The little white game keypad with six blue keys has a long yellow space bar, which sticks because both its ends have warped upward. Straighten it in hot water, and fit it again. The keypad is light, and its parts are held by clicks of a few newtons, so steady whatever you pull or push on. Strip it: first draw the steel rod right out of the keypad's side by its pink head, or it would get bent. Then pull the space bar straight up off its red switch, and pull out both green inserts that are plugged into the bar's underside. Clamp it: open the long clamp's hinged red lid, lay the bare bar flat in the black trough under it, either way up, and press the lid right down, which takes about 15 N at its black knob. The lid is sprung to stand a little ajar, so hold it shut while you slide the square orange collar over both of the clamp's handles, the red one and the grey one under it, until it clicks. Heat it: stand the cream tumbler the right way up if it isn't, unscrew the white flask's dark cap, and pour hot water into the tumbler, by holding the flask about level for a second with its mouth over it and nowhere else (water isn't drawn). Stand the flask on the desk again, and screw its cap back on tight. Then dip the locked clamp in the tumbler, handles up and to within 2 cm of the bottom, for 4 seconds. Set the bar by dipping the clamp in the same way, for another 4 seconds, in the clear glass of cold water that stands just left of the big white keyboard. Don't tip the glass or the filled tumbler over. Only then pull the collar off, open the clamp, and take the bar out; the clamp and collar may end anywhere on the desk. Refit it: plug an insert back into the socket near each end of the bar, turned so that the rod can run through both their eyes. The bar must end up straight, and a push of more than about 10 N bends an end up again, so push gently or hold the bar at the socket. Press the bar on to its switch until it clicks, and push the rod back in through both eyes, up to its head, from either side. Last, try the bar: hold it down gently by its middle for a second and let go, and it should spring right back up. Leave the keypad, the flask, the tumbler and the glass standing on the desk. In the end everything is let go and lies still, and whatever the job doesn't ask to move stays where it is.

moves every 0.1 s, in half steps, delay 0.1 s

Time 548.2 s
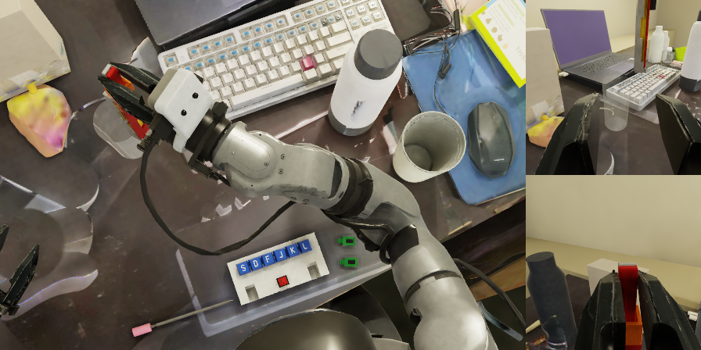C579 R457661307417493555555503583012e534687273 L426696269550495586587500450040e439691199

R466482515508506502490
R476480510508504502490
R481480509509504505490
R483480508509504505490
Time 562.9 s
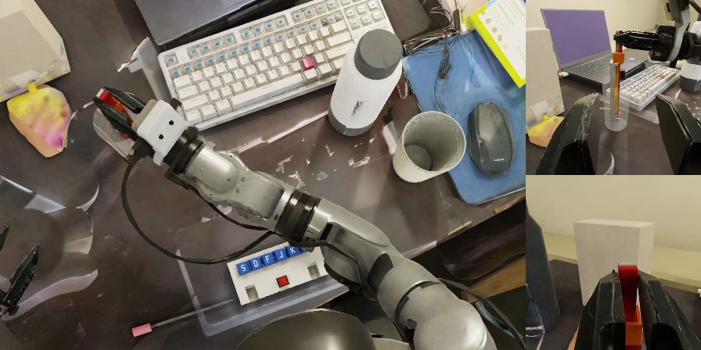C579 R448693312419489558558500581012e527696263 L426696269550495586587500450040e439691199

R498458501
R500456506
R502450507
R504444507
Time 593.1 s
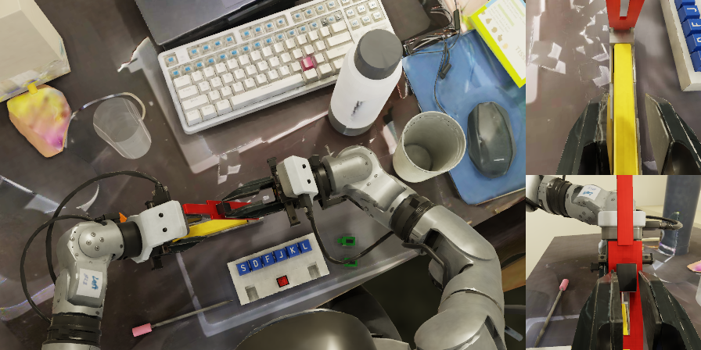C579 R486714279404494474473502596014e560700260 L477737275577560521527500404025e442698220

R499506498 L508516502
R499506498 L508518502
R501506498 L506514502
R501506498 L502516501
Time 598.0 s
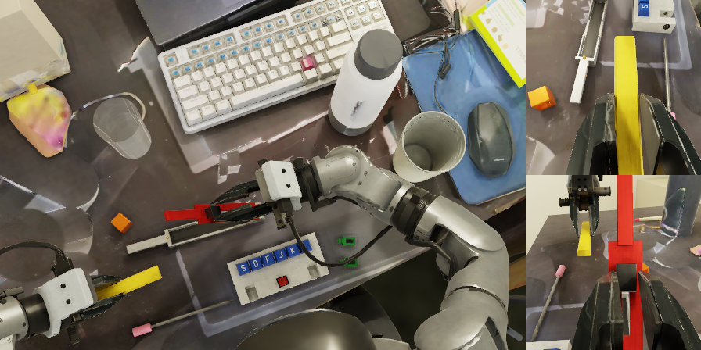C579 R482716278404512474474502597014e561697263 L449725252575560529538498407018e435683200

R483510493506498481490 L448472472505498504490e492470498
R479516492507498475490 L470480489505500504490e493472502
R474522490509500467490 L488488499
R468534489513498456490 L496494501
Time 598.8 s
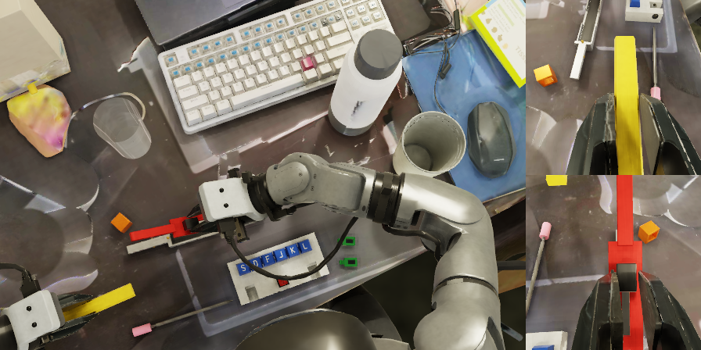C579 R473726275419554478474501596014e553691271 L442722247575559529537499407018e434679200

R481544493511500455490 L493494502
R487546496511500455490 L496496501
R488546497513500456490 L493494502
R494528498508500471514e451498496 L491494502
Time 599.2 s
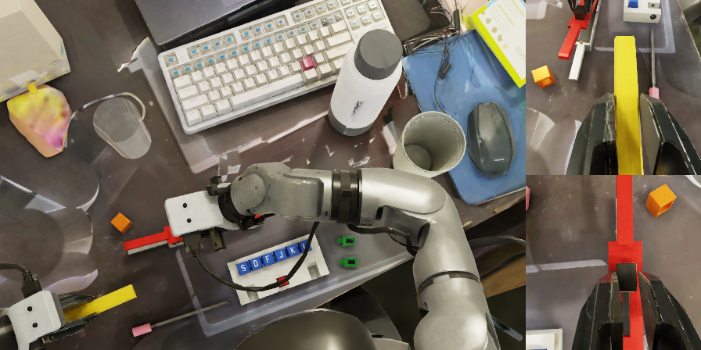C579 R470734274437575483473500596014e542688274 L443722247575559529537498407018e433677200

R499512502504500487511e476502495 L491496502
R494494505500500500508 L491496502
R488484507 L493496502
R486484504 L493496502
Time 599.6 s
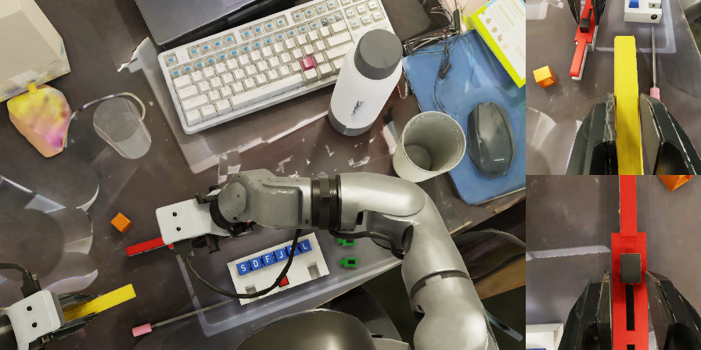C579 R471739273446583484474502596024e537688273 L443722248575559529537499407018e433677200

R485482502502498507500 L493494502
R494454500502500509500 L493494502
R502426499501502511500 L494496500
R506416495499502510500 L494496500e497482503
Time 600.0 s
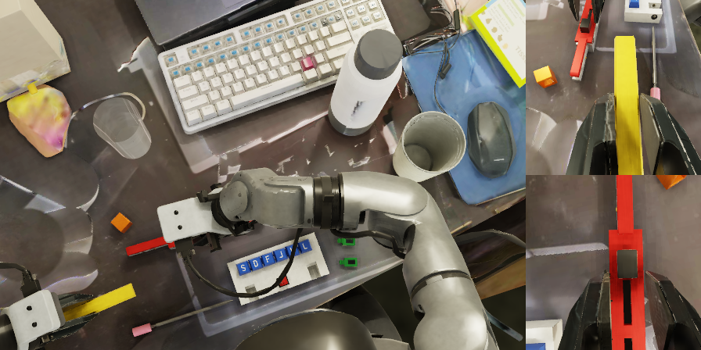C579 R472737274446583486475500597024e539688274 L443722248575559529537499407018e433677201

R523436486497504516500 L494496500e496482505
R544460484498506522500 L494496500
R559474482497510524500 L493496502
R552472478499506527500 L491494504
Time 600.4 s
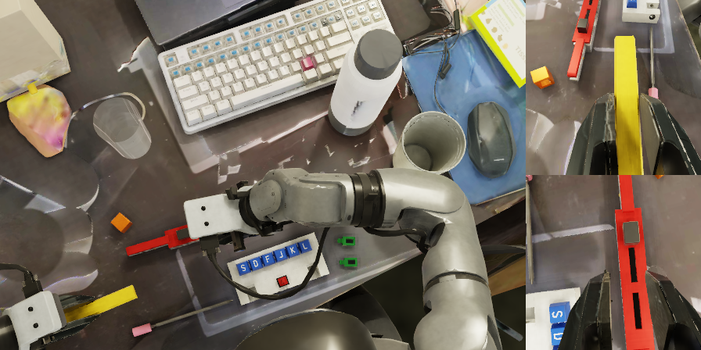C579 R482731273442581488481501598024e550688273 L443722247575559528536498407018e433676201

R550470479500506529500 L491494504
R553474484502508528500 L493494502
R553474484502508530500e592498439 L493494502
R551474488504508530500e588488432 L493494502
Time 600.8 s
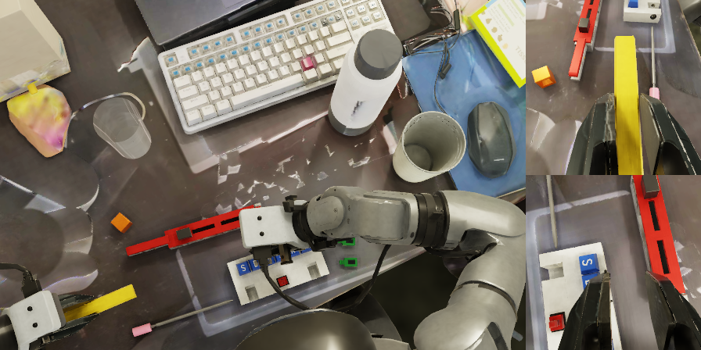C579 R495732269434574490488502599024e568689265 L443722247575559529537499407018e433676201

R552474494506508529500 L491494502
R553472497508508529500 L491494502e496482505
R554474495506508529500 L491494502e496482505
R554474495506508529500 L492496500
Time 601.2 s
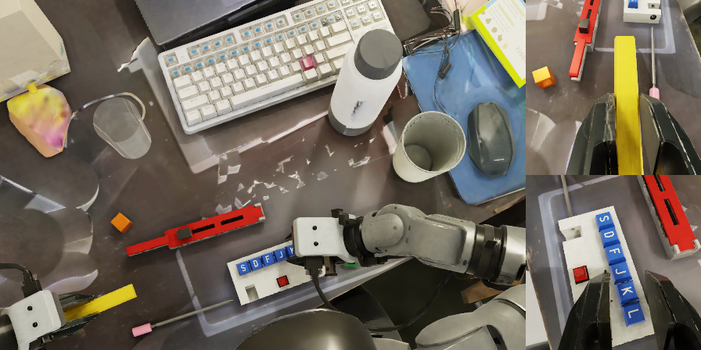C579 R509732265425566495497503600024e583685253 L443721248575559529536499407018e433675202

R556478500507508527500 L494498500
R561482499507510527500 L491496502
R558484500507508525500 L493494502
R534484504509504519500 L491494502
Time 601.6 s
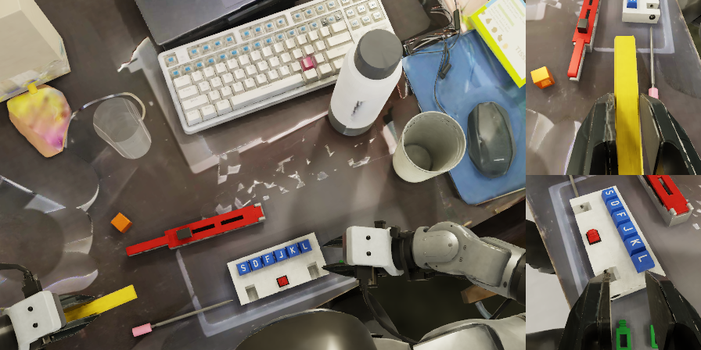C579 R521732263418557501504504600024e590678242 L443722247576559528536498407018e432674202

R526492505508502515500e505502474 L493494502
R525502501505502510500 L491496502
R529508500504502509500 L493496502
R520504502505500506500 L491496502
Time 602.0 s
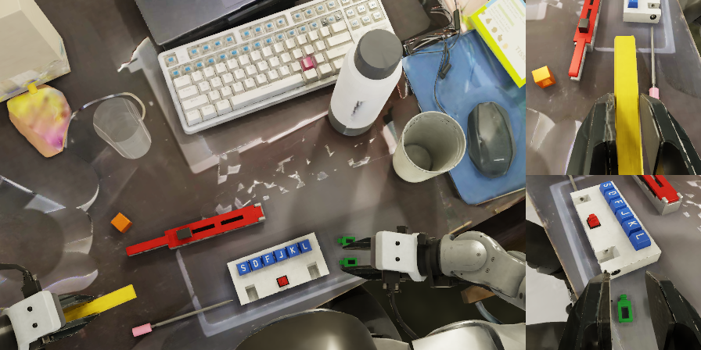C579 R527732263415552505507502600024e591677237 L443722247575559529537499407018e432674202

R515506500503500505500 L493494502
R511508499 L493494502e498486506
R509508498 L493494502
R509508496 L491496502
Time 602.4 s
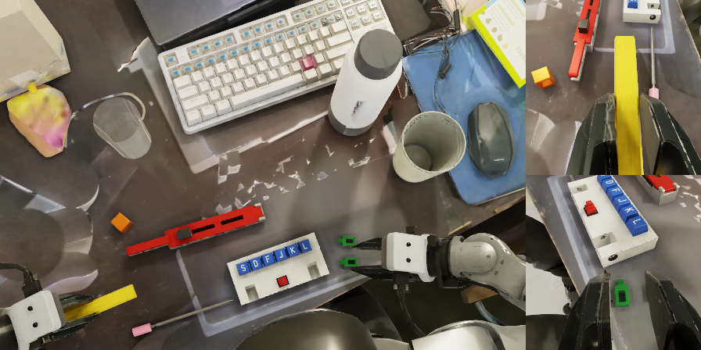C579 R530735263414551506508501600024e591678236 L443721248575559529536499407018e432674202

R507508496 L492498500
R507510496 L491496502
R507508496 L493496502
R503502497 L493496502
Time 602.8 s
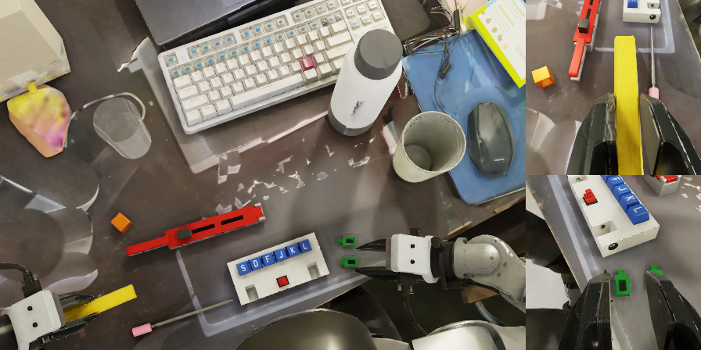C579 R532737262414551507508501600024e590680235 L443722247575559528536498407018e432673203

L493496502
R496496499 L493496502
R496496499 L493496502
R498496499 L493494502
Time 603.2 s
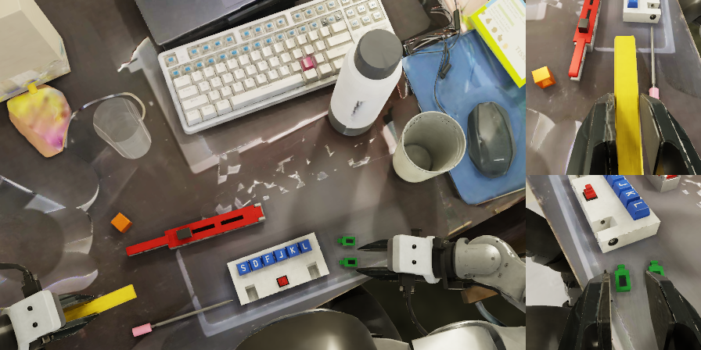C579 R533737262414551506508501600024e590680235 L443722247575559529536499407018e432673203

R499494498 L494496500
R497494497 L493496502
R496494499 L494496500
R497494497 L493496502
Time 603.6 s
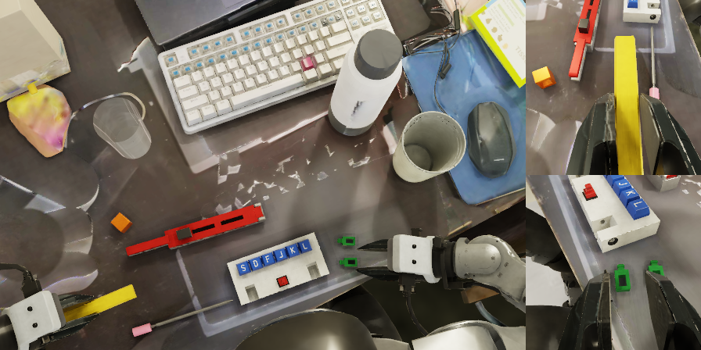C579 R533737262414551506508501600024e590681235 L443722247575559529537499407018e432673203

R497494497 L493496502
R499494498 L493496502
R497494497 L494496500
R499494498 L494496500
R499496498 L495496503
R497496497 L496496501
R499496498 L496496501
R499496498 L496496501
R499494498 L495496503
R496494499 L496496501
R497494497 L496496501
R497496497 L495496503
R497496497 L498496501
R499496498 L496496501
R499496498 L498496501
R498496499 L495496503
R498494499 L497498503
R499494498 L496498501
R497494497
R497494497
R492506498501496504500
R488518499501494502500
R488522499499492502500
R491518493499494502500
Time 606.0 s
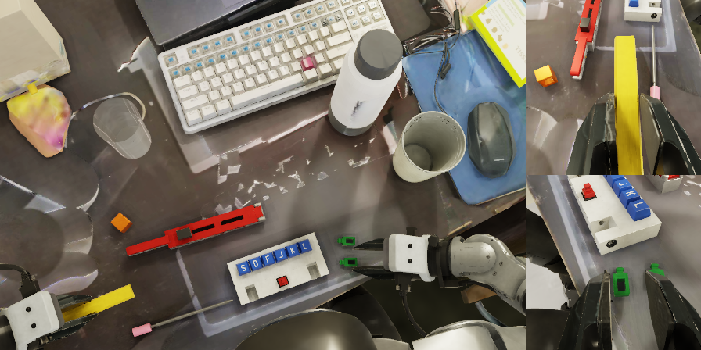C579 R531739263413550505506500600024e589683235 L442721247575560529537500407018e432673203

R495516494498496501500
R495514494
R497510497
R497510495
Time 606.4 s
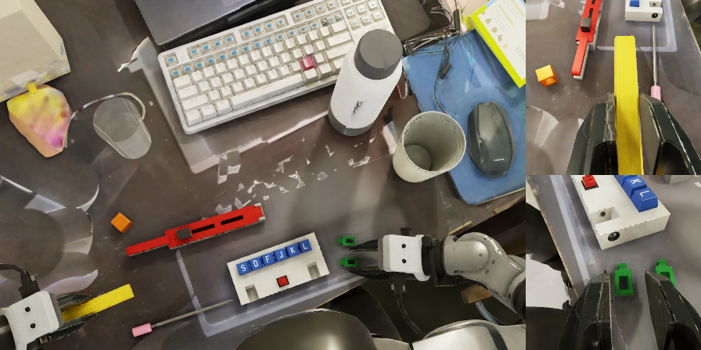C579 R530743263414550503505501600024e588686236 L442721247575560529537500407018e432673203

R497512497
R497508497
R499502498
hold
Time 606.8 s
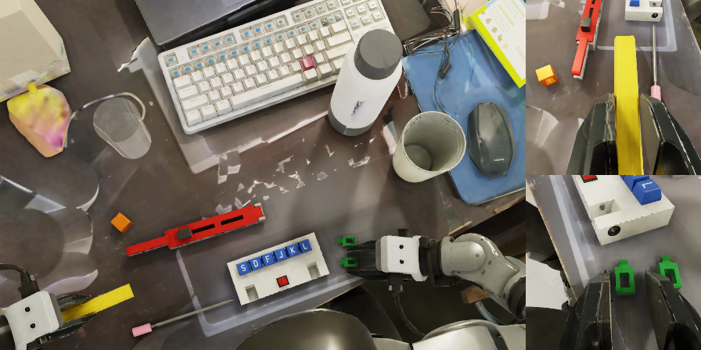C579 R530745263413550503504501600024e586688236 L442721247574560529537500407018e432673203

R499500496500498500476
R499500496500498500476
R499500496500498500488
R499500496499498502488
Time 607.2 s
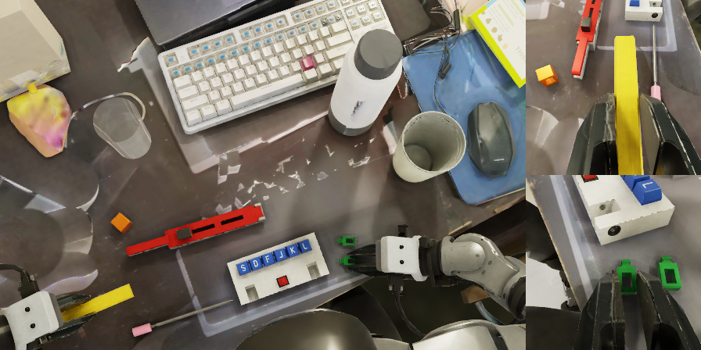C579 R530745263413550503504501600013e586688236 L442721247574560529537500407018e432673203

R499500496499498502488
hold
hold
hold
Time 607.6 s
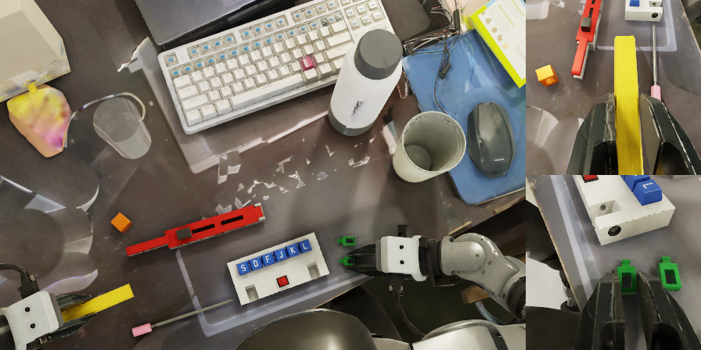C579 R530745263413549503504500600013e586688236 L442721247574560529537500407018e432673203

hold
hold
R494470498499496504490 L521492506505500491490
R488440499498496508490 L540484512507500481490
R481416501499494512490 L555478518510502474490
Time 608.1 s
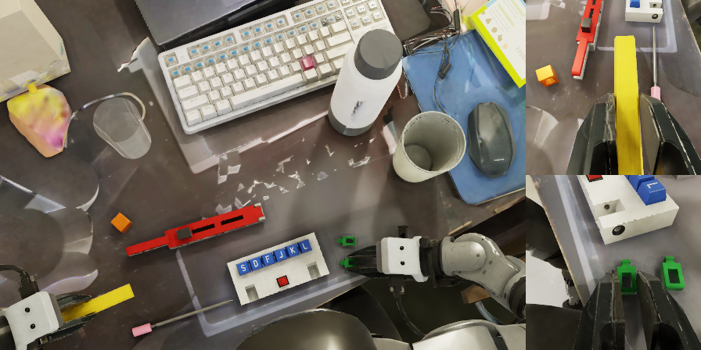C579 R530743261413550500501501600013e587687236 L443721248576558530537500407018e432673203

R457416511499492525490 L566474523513502468490
R440426512498486535490 L576472524513502462490
R451452511498490529490 L560480517510502472490
R455458506496488530490 L560480517509502469490
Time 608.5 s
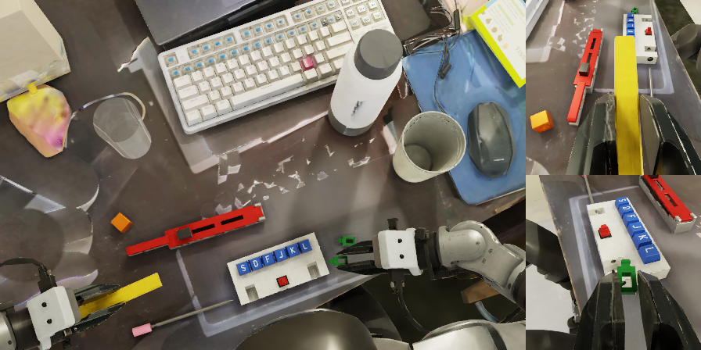C579 R524731262408539493494502600013e588684239 L454716251585542533536500407018e432674202

R451458505495484532490 L566478517509502467490
R457462506496488528490 L558480515508502471490
R459462505496486528490 L561478513508504471490
R453456505495484532490 L568476517512504466490
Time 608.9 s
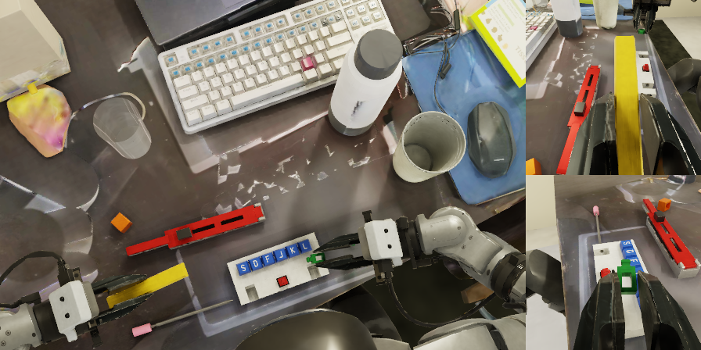C579 R516726262404524484484503599013e584690242 L463713254590526534536500407018e433678202

R459460507496488528490 L559480513508504471490
R460462507495490524490 L561480513508504471490
R454460510497488526490 L568476516509504467490
R457464511498490522490 L561480513508504471490
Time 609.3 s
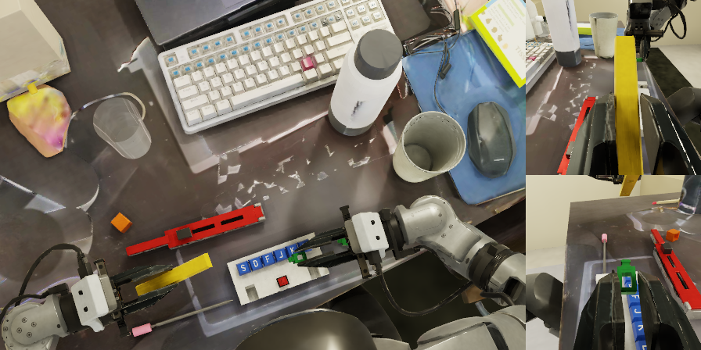C579 R508720262404509475475503597013e580694245 L472709257593508535535500406018e434683202

R467472513497496512490 L562480509508506473490
R468472518 L571478512511506470490
R468472516 L562480509510506474490
R481478509500502506490e491508502 L559482506509508476490
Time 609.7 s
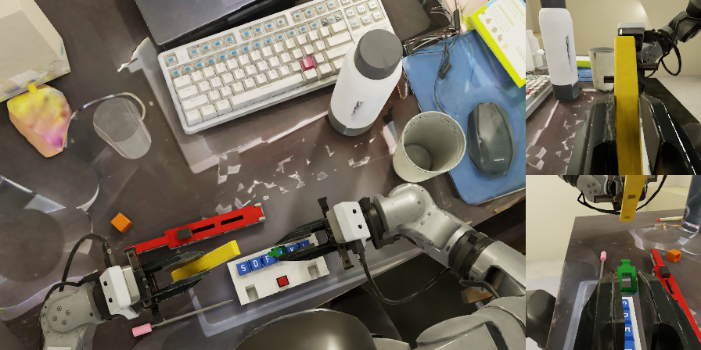C579 R502717264404504471471503596013e576697248 L482705261593489535535499406018e437690204

R492484506500502506490e495508494 L559482506509508477490
R496484507503502505490 L564480508510508474490
R498488508 L544488500504506485490e526534505
R496488505 L538488498504506487490e524530505
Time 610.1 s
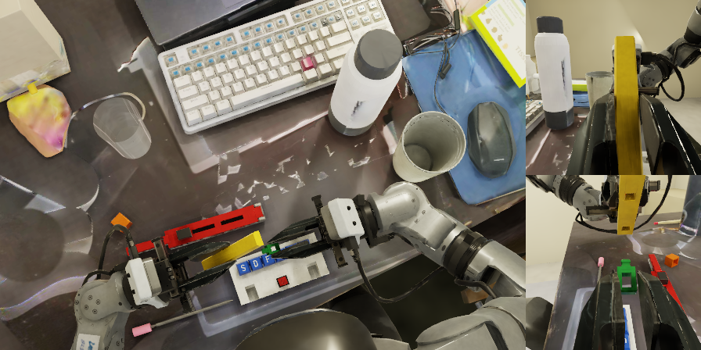C579 R501716265404502472472504596013e575698248 L490703263591475533533499406018e441697207

R498488506 L535486500506506487490
R498488506 L537484502508506486490
R498488506505502506490 L533488501507506490490
R498488506 L532490499505506491490
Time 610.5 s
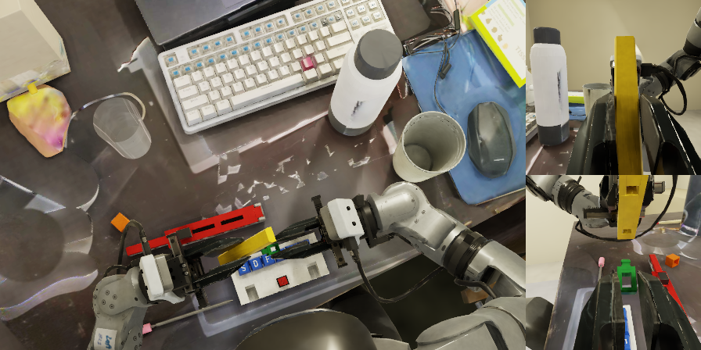C579 R501716265404502472472504596013e575698248 L494701264589467532533499406018e445701208

R498488506 L530488496507506491490
R498488506 L530488496507506490490
R496488505 L530488496507506490490
R496488505 L526490497504506493490
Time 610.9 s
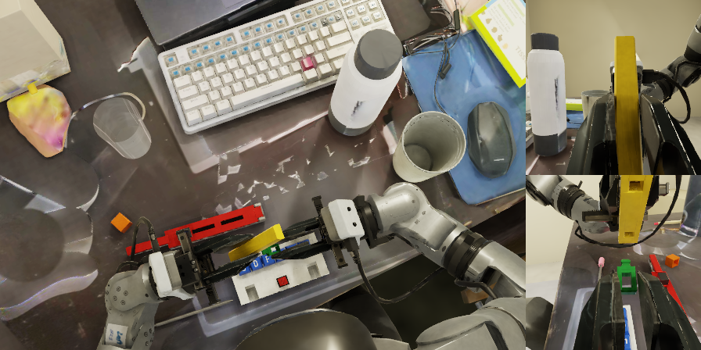C579 R501716264404502472472504596013e575698248 L497700265588463531533499406018e447703209

R496488505 L521492493504506495490
R496488505 L517494492503506497490
R496488507 L517494492503506497490
R498488508 L515492492502506499490
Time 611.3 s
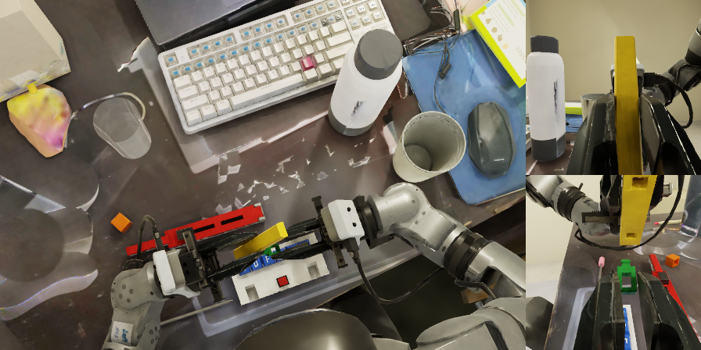C579 R501716264404502472472504596013e575698248 L497700265587461531533498406018e448704209

R498488508 L515492492505506497490
R498488508 L515492492505506497490
R496488505 L517492492505506497490
R496486505 L515492492502504499490
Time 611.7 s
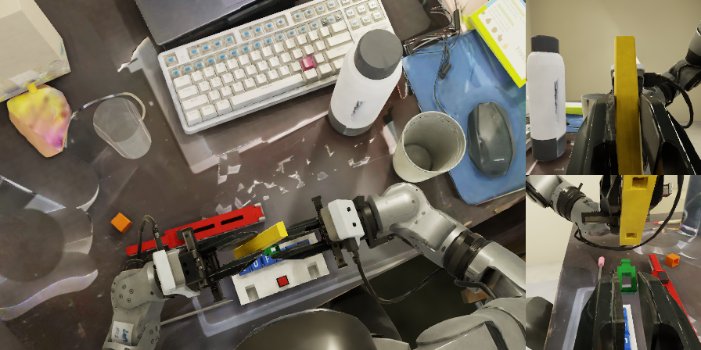C579 R501716265404502472472504596013e575698248 L497700266587461531533498406018e448704209

R496488505 L515492492502504499490
R497490503 L515492492503506497490
R499490504 L515492492503506497490
R499490504 L515494492503506497490
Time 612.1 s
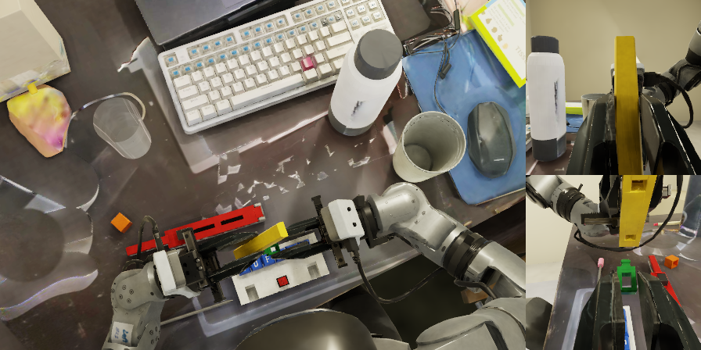C579 R501716265404502472472503596013e575698248 L498700266587461531533499406018e448704209

R499490504 L515492492504506499490
R499492504 L515492492504506499490
R499492504 L515492492502506499490
R499494504 L515492492503506497490
R499494504 L515492492503506497490
R499494504 L515492492503506497490
R499494504 L517492492502506499490
R499494504 L517492492502506499490
R499496502 L517494492504506499490
L515494492505506497490
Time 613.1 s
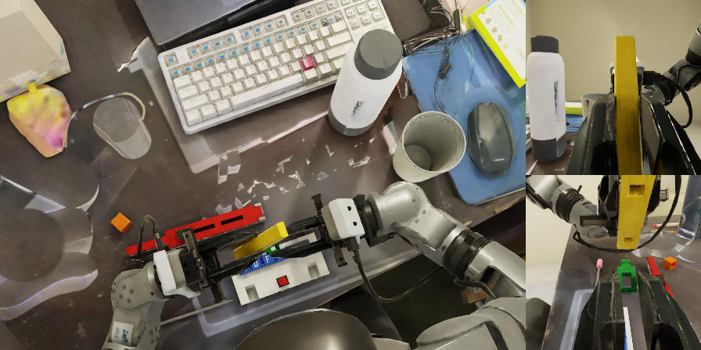C579 R501715265404501472472502596013e575698248 L498700265587461531533499406018e448704209

L515494492503506497490
L515492492503506497490
L515492492503506497490
L515492492504506499490
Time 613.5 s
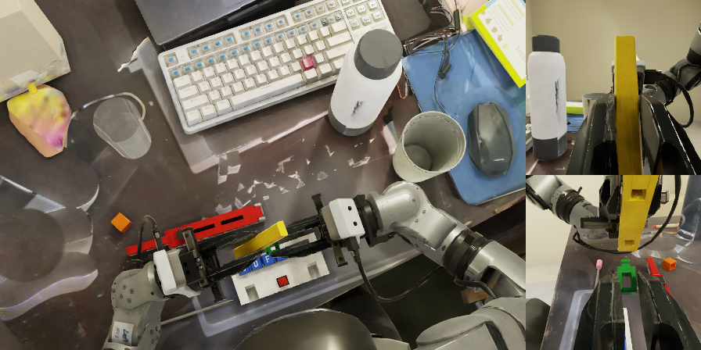C579 R501715265404501472472501596013e575698248 L498700266587461531533498406018e448704209

L515492492504506499490
L515492492502506499490
L515492492503506497490
L515492492503506497490
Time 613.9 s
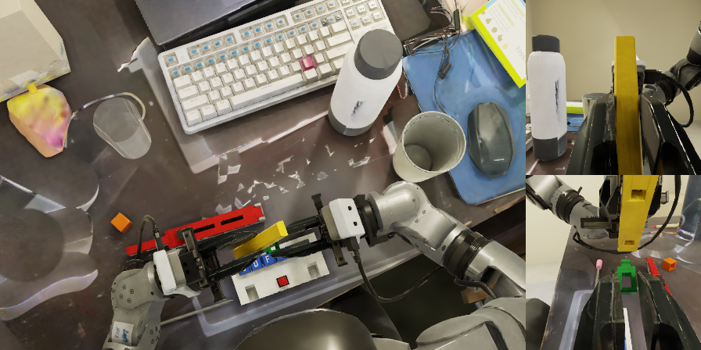C579 R501715265404501472472501596013e575698248 L497700266587461531533499406018e448704209

L515492492503506497490
L515492492503506497490
L515492492503506497490
L515492492503506497490
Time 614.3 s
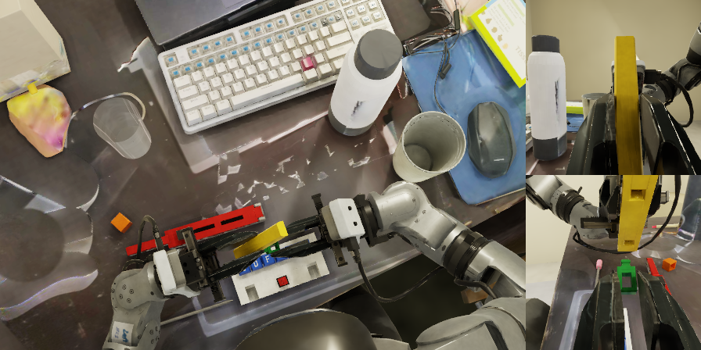C579 R501715265404501472472501596013e575698248 L497700266587461531533499406018e448704209

L515492492503506497490
L515492492503506497490
L512494493502506499490
L510496495
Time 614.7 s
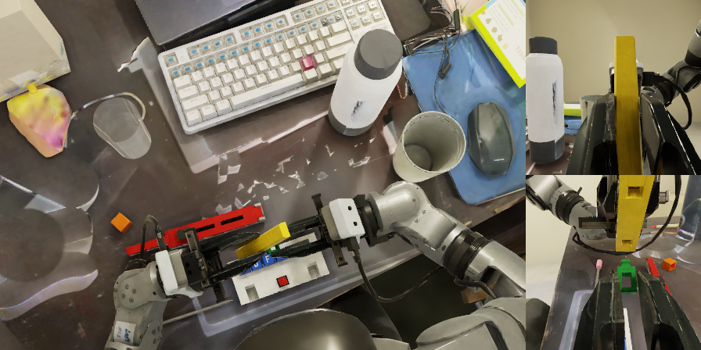C579 R501715265404501472472501596013e575698248 L498700265587460530532499405018e448704209

L505498497
L505498497
hold
hold
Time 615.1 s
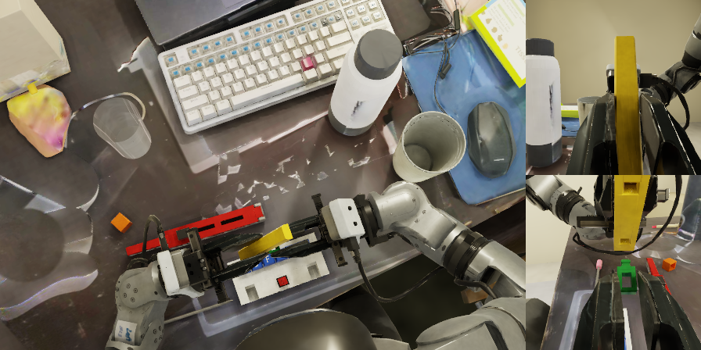C579 R501715265404501472472501596013e575698248 L499699265587460529531499405018e448704210

hold
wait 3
R490492497498500499490
R481486494
R483488493
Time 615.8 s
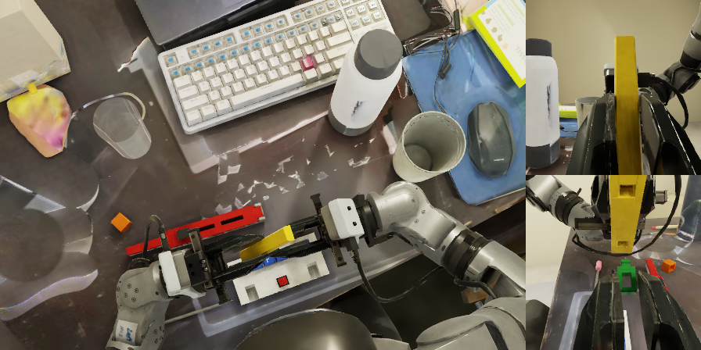C579 R500714265404501472472501596013e575698248 L499699265587460528530499405018e448704210

R491498493
R497504495
R499504496
R499504496
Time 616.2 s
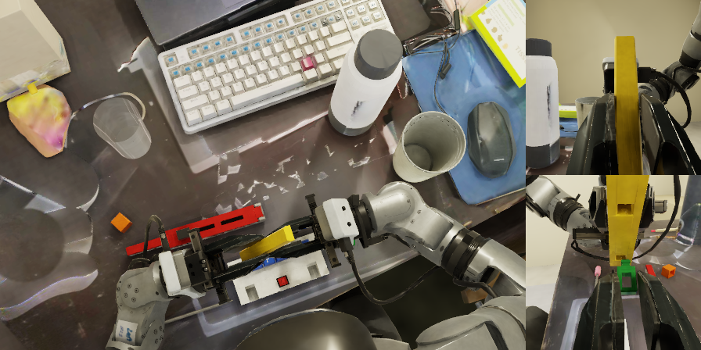C579 R498712265404500473473502596013e575698248 L499699265587460528530499405018e448704210

R499504496
R501506498
R501506498
R501504498
R501504498
R501504498
R499504498
R499504498
R499504498
R501504498
R501504498
R501504498
R501504498
R501504498
R501504498
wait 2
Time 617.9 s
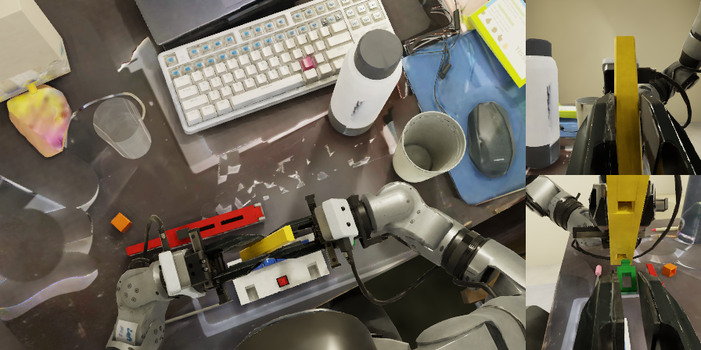C579 R498713265404501472472502596013e575697249 L499699265587460528530499405018e448704210

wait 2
R501498496
R502496494498502499490
R498494493
R495494494
R493496496
R493496496
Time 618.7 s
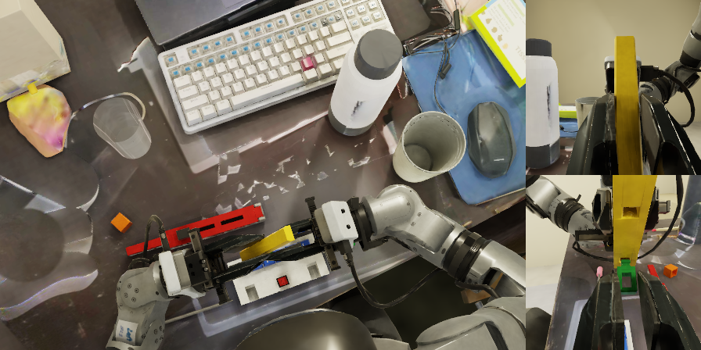C579 R498712264404501473473503596013e576697248 L499699265587460528530499405018e448704210

R494498498
R496498499
hold
hold
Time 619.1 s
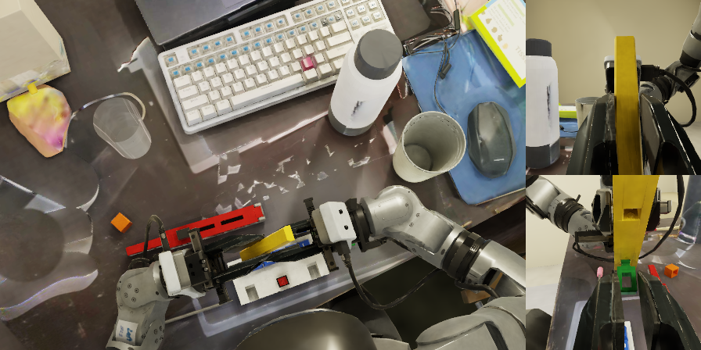C579 R497712264404501473473503596013e576697248 L499699265587460528530499405018e448704210

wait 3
R496496499
R494496498
R494494498
R495494496
R495494496
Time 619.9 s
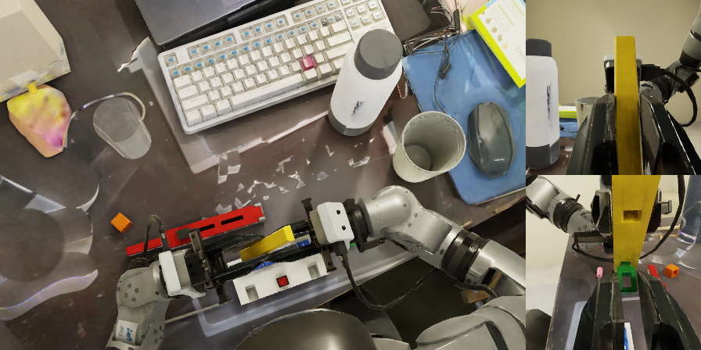C579 R497712263404502473473503596013e576697248 L499699265587460528530499405018e448704210

R496496499
hold
hold
hold
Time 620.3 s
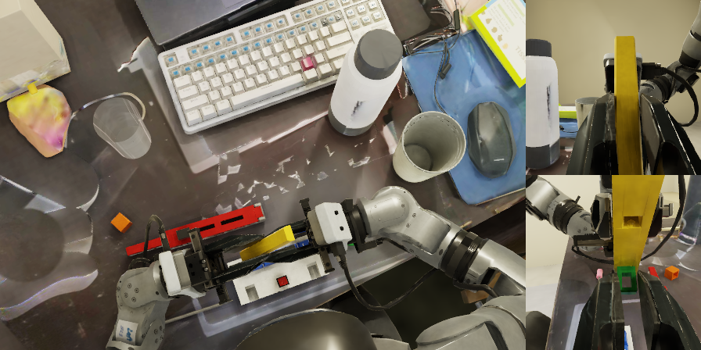C579 R496711263404502473473503596013e575697249 L499699265587460528530499405018e448704210

hold
R498498499
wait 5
R501498498
R501498498500500500514
R501498498500500500514
R502500501500500500511
R503504503
R503504503
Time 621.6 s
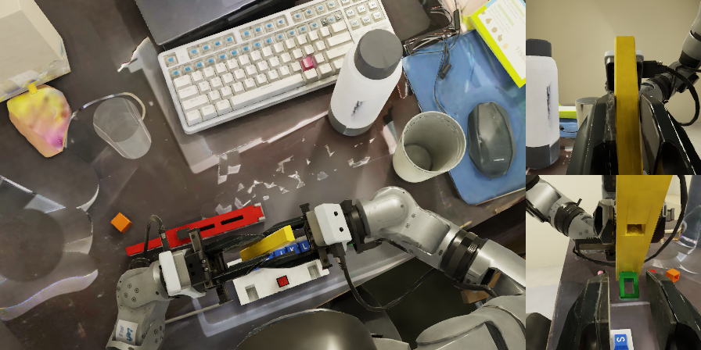C579 R496710263404501473473503596025e575697249 L499699265587460528530499405018e448704210

R503504503
R503504503
R524518509
R546530515
R565542519500512485500
R575542522501522473500
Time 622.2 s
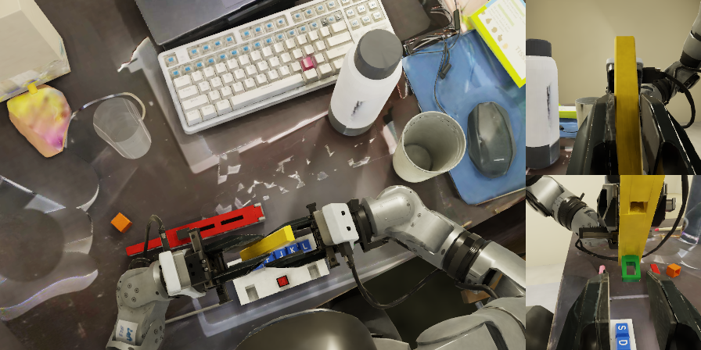C579 R500713263404502473473503596025e577696247 L499699265587460528530499405018e448704210

R576540520504526466500
R570534518507524467500
R568536517508524465500
R570538518506526464500
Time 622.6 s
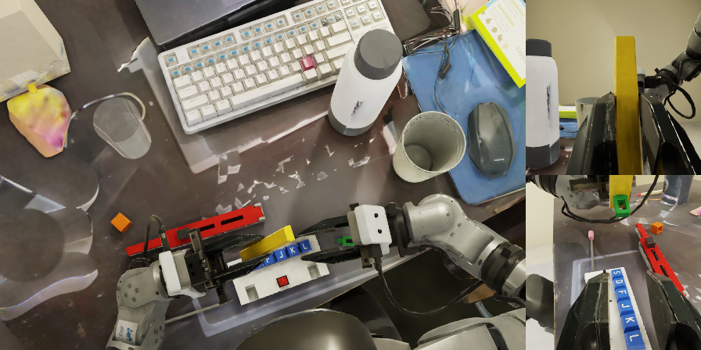C579 R512720266403520486487505599025e584689243 L499699265587460528530499405018e448704210

R570540516506526464500
R568540516506526464500
R548528514505518474500
R540528512504512480500e507488483
